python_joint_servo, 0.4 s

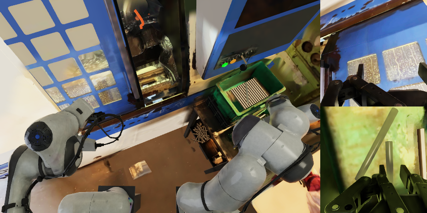R joints -29 31 -20 -115 28 135 -5, 393 -625 30, 4 18 -98, 91 40 11, 29. L joints 2 -64 7 -161 5 127 5, 351 260 391, 49 0 -87, 2 100 1, 88. Camera 76 -40 1143, 38 2 -93, 1 -100 -1
right.servo_j([-0.512, 0.543, -0.357, -2.011, 0.491, 2.363, -0.083])
right.gripper.move(0.029)
left.servo_j([0.030, -1.109, 0.126, -2.814, 0.081, 2.223, 0.079])
left.gripper.move(0.088)

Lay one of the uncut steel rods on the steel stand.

right.servo_j([-0.526, 0.582, -0.346, -1.985, 0.506, 2.381, -0.101])
right.gripper.move(0.028)
